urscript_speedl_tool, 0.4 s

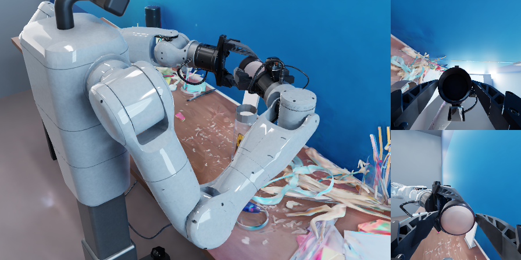R 153 532 1054, -27 3 96, 96 4 27, 79. L 149 532 1066, 87 0 -49, 3 -100 4, 68. Camera 827, 0 57 82, 100 0 0

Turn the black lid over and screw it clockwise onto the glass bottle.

speedl(in_tool([0.000, 0.000, 0.005, -0.01, -0.01, -0.02]), a=5) # right
rq_move(133) # right
speedl(in_tool([0.000, -0.001, -0.001, 0.00, 0.00, 0.00]), a=5) # left
rq_move(68) # left
